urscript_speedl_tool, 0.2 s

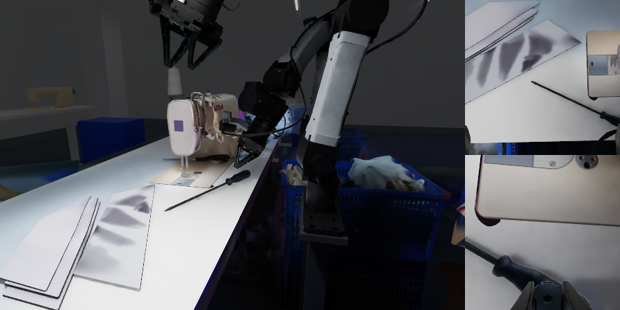R 16 209 729, -51 84 17, 19 -8 98, 19. L -96 -40 560, -44 89 11, 26 1 97, 98. Camera 265, 0 25 97, 100 0 0

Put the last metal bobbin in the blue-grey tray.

speedl(in_tool([-0.034, 0.228, -0.008, 0.15, -0.01, -0.25]), a=5) # right
rq_move(255) # right
speedl(in_tool([0.000, 0.000, 0.000, 0.00, 0.00, 0.00]), a=5) # left
rq_move(0) # left
